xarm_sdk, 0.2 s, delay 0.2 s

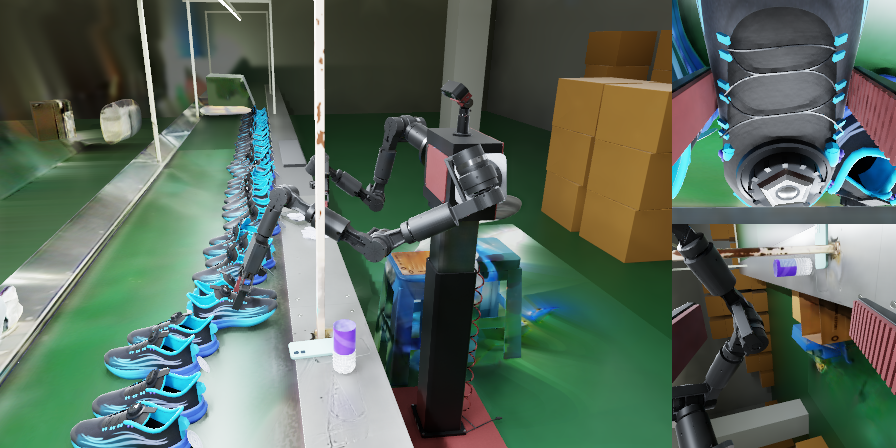R 411 -59 285, 6 96 -27, -2 -27 -96, 85. L 720 306 90, 41 4 -91, -10 100 0, 75. Camera 560 1711 847, -10 -93 -34, -99 11 0
right.set_servo_cartesian([410.9, -58.7, 285.3, -105.4, 0.1, -3.6])
right.set_gripper_position(842)
left.set_servo_cartesian([719.9, 306.3, 89.6, 179.9, 24.4, -174.4])
left.set_gripper_position(747)

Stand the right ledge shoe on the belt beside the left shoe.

right.set_servo_cartesian([410.9, -58.8, 285.3, -105.5, 0.0, -3.7])
right.set_gripper_position(850)
left.set_servo_cartesian([721.6, 305.6, 74.0, 179.7, 24.6, -174.3])
left.set_gripper_position(342)
